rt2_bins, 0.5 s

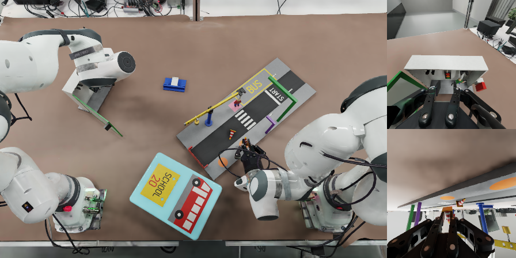R 212 -205 67, 90 4 -44, -5 100 0, 16. L 472 468 162, 25 66 -71, 93 -36 0, 35. Camera -80 21 1045, 34 1 -94, 0 -100 -1

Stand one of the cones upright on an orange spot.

0 129 129 118 128 128 128 254 128 128 128 128 128 128 147
